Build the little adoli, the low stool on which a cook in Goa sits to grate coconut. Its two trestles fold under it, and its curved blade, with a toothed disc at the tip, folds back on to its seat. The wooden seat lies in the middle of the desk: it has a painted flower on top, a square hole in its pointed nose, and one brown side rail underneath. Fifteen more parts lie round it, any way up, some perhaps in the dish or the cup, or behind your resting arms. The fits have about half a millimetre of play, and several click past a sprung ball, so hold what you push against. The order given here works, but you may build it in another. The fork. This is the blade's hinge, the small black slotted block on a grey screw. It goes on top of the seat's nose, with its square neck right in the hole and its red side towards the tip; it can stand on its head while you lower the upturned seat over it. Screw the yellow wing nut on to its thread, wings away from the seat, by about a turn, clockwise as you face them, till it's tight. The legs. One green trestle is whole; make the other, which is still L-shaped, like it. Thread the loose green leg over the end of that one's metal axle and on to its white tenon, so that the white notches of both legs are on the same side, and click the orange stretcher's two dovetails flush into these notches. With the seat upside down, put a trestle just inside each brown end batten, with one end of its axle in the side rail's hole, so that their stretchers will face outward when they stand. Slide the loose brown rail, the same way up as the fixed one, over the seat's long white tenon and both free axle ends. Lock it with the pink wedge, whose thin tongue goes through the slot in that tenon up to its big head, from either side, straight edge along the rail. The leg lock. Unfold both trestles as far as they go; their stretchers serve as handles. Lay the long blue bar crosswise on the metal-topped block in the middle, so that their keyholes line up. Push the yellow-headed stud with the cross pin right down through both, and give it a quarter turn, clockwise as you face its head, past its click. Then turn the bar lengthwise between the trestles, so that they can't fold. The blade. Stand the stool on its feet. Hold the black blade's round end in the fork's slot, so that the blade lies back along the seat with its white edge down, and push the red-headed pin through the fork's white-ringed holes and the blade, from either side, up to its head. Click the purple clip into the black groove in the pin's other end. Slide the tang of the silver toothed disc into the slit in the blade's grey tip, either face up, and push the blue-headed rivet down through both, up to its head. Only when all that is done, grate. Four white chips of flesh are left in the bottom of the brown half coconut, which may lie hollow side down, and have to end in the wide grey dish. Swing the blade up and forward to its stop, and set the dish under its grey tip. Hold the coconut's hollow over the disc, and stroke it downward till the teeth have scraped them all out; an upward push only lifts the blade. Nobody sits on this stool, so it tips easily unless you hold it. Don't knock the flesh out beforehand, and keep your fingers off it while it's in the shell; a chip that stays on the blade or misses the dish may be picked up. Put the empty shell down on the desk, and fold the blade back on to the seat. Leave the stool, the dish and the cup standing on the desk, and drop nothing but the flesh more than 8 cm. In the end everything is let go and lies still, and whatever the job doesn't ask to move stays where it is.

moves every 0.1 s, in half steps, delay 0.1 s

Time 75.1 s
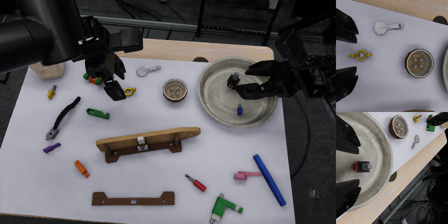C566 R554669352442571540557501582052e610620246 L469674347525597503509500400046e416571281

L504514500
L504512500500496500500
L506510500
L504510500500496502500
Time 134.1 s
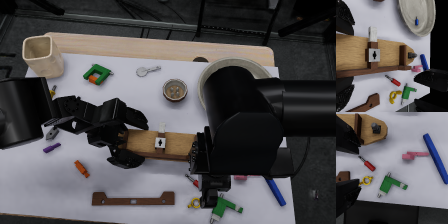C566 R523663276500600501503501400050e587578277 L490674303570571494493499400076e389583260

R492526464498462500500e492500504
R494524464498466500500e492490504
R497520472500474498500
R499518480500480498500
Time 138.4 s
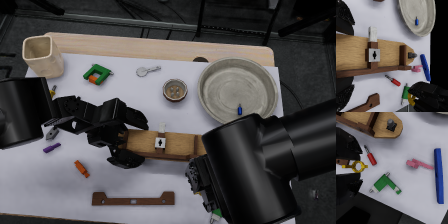C566 R523663274501600499532499405025e586559275 L490674303570571494493499400076e389583260

R513480553502522500490e509472488
R515488551500522500490e502476492
R519494557500526500490
R519496555500526500490
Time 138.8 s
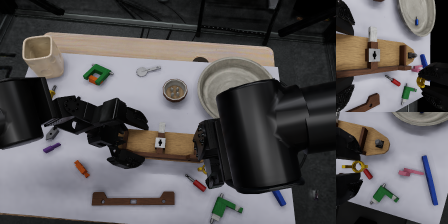C566 R527658287500600500513500401025e589554272 L490674303570571494493499400076e389583260

R510498531500514500490
R509500522500512500490
R511500525498512500490e496490498
R511498527500512500490e494486498
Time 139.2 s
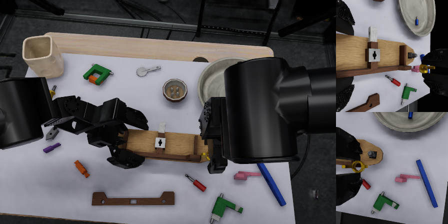C566 R528658292500600500505500400025e589555272 L490674303570571494493499400076e389583260

R509498522500510498490
R507498518500508500490
R507498516500508500490
R505498516500508500490
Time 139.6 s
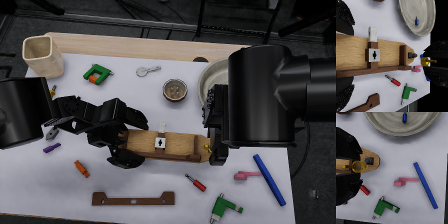C566 R530657296500600500498500400025e589553272 L490674303570571494493499400076e389583260

R505500514500506500490
R505500512500506500490
R504500508
Re494492498
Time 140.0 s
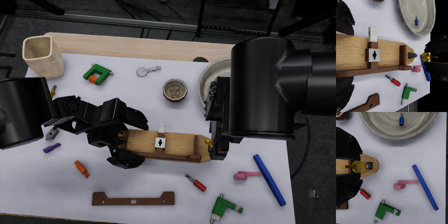C566 R530657299500600500494500400025e589553272 L490674303570571494493499400076e389583260

Re494490498
hold
hold
hold
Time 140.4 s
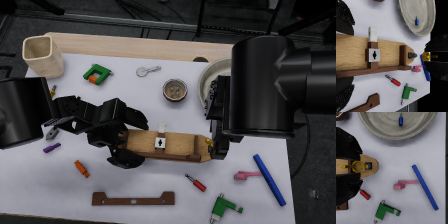C566 R531657299500600500494500400025e588552272 L490674303570571494493499400076e389583260

R500508500
R502514500
R502516498
R502516500
R502516502
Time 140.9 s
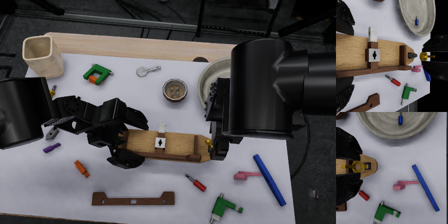C566 R531659299500600500493500400025e588553272 L490674303570571494493499400076e389583260

R502516502498500498490
R500510500
R500504500
hold
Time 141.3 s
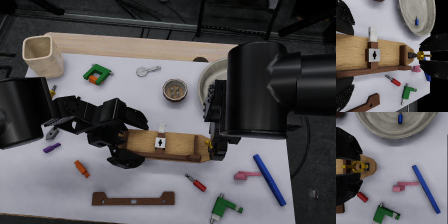C566 R531662300501600499494499400025e587555273 L490674303570571494493499400076e389583260

hold
R500508498
R500514498
R500512498
R500504500
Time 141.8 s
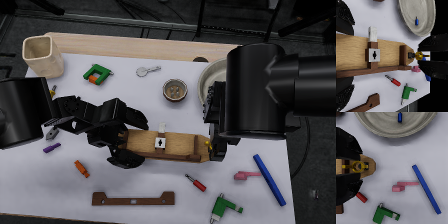C566 R531663299501600499493499400025e587555273 L490674303570571494493499400076e389583260

hold
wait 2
R500502502
R500502502500498498490
hold
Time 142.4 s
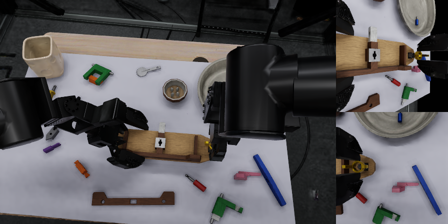C566 R531663300501600499494499400025e587556273 L490674303570571494493499400076e389583260

hold
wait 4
R500504500
R500510500
R500514500
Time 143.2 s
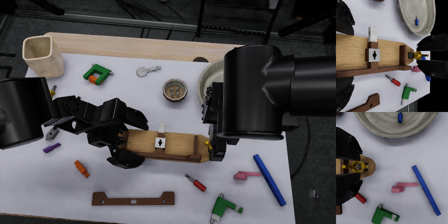C566 R531664300502600499494499400025e586556274 L490674303570571494493499400076e389583260

R500514498
R498512500
R500514498
R500514500
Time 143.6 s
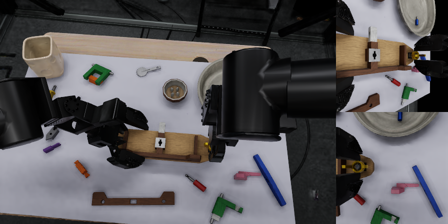C566 R531667300502600499494499400025e586557274 L490674303570571494493499400076e389583260

R500514500
R500510500
R500500500
hold
R500498500
hold
R500500500500500500514
R500500500500500500506
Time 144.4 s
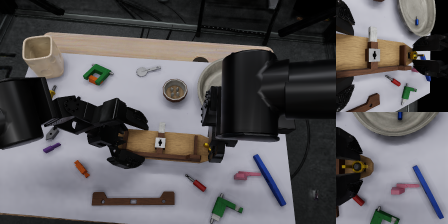C566 R531667300502600499494499400025e586558274 L490674303570571494493499400076e389583260

hold
hold
hold
hold
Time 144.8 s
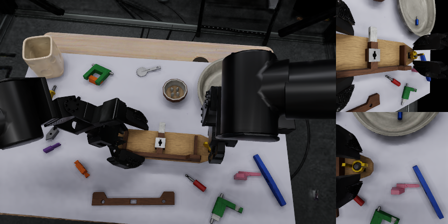C566 R531667300502600499494499400030e586558274 L490674303570571494493499400076e389583260

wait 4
R500488500
R500476498500500502500
R498482498
R498494498
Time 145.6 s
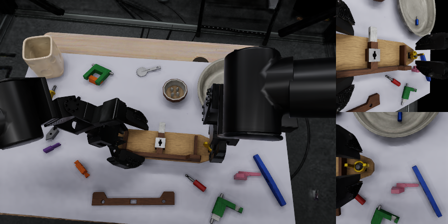C566 R531665300501600499494499400030e587557274 L490674303570571494493499400076e389583260

hold
hold
R498500498500512500494
R500500498500526500494
R498500504500530500495
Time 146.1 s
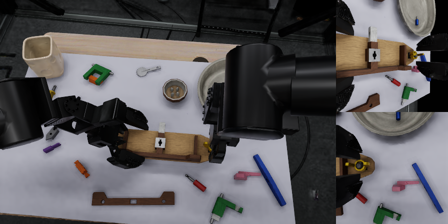C566 R531664299501600499485499401027e587557274 L490674303570571494493499400076e389583260

R498500504502530500500
R498500504502530500500
R502500504500530500500
R502502506500530500500
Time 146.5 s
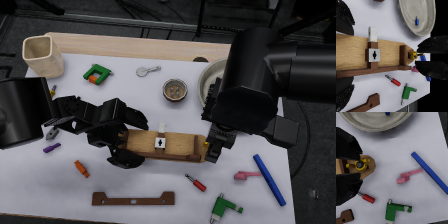C566 R531664299501600499466499406025e586559274 L490674303570571494493499400076e389583260

R502502506500530500500
R502500506502530500500
R504500506502532500500
R506502506502532498500
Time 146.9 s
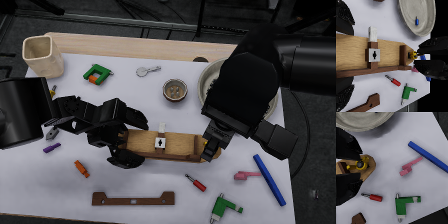C566 R530664299500600499447499415025e586558274 L490674303570571494493499400076e389583260

R506502506502530498500
R504500504500530498500
R506500504500530500500
R506502506502530500500
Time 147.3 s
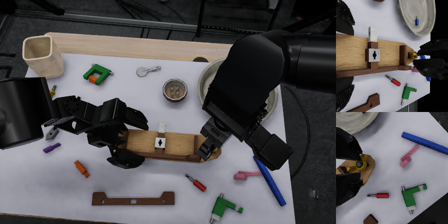C566 R530664299500600499429499429025e587556273 L490674303570571494493499400076e389583260

R504502502502530498500
R504502502500536498500
R504502502500544500500
R506502502500546498500
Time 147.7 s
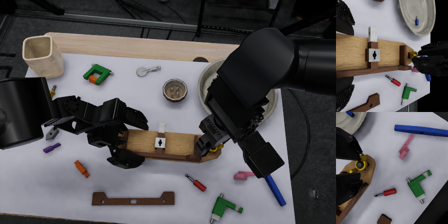C566 R530664300500600499411499454025e590555272 L490674303570571494493499400076e389583260

R506502498500546498500
R504502500502554500500e537516488
R504502500500562500500e541520488
R500504496500562500500
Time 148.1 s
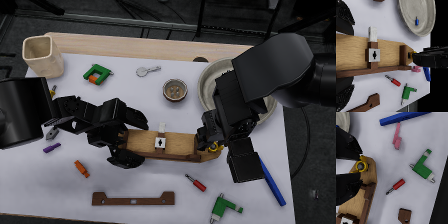C566 R531664300500600500401500486025e594556270 L490674303570571494493499400076e389583260

R500504496500562498500
R500502494500564500500
R500502496500564500500e518518495
R500502496500562500500e514524499
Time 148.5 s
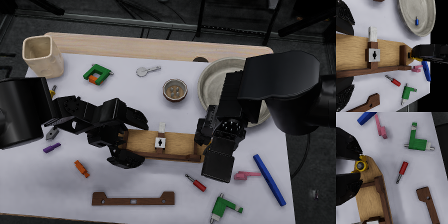C566 R531665300500600500406500534025e598557269 L490674303570571494493499400076e389583260

R498502496500562500500
R498502496500564500500
R498502496500564500500
R498502496500562500500
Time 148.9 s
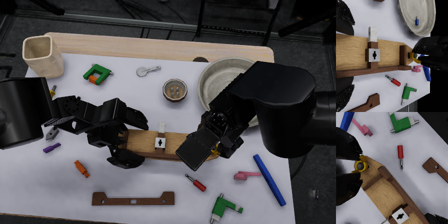C566 R531665300500600500432500573025e599561269 L490674303570571494493499400076e389583260

R496502498500562500500
R496500498500556500500e487550515
R496500500500548500500e489554513
R496502500500546500500
